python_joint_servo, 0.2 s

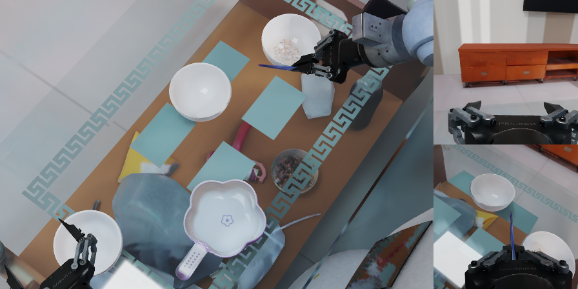R joints -74 -14 -3 123 69 -4 14, 394 -342 108, 62 19 -76, 53 -82 22, 6. L joints 74 -80 -31 -116 -10 26 6, 538 194 170, 95 -17 -27, -18 -98 2, 103. Camera 164 211 1128, 23 -31 -92, -80 -60 0
right.servo_j([-1.297, -0.241, -0.050, 2.144, 1.201, -0.071, 0.246])
right.gripper.move(0.006)
left.servo_j([1.290, -1.397, -0.533, -2.028, -0.169, 0.449, 0.101])
left.gripper.move(0.103)

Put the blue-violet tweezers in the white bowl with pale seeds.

right.servo_j([-1.315, -0.276, -0.033, 2.080, 1.068, -0.059, 0.155])
right.gripper.move(0.000)
